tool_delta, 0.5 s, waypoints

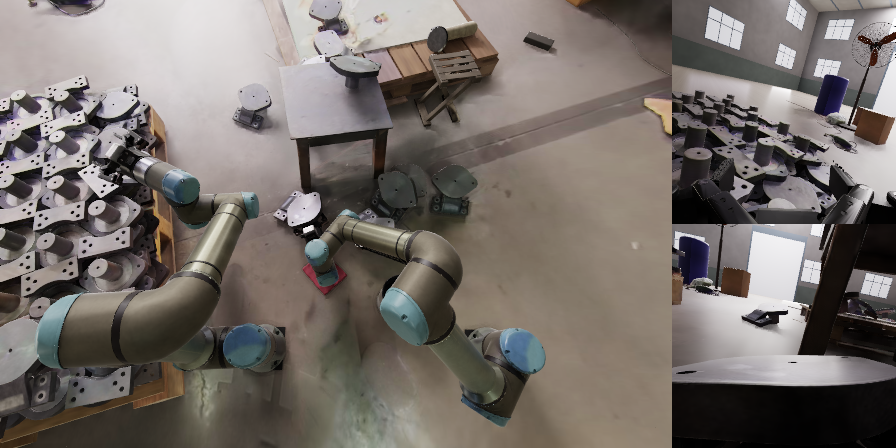R -138 1060 536, -30 16 94, 93 -19 33, 50. L -646 663 526, -86 11 49, 47 -20 86, 88. Camera 1107, -1 91 41, 100 2 0

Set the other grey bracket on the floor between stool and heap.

R481498500500500500460 L500500500500500500500
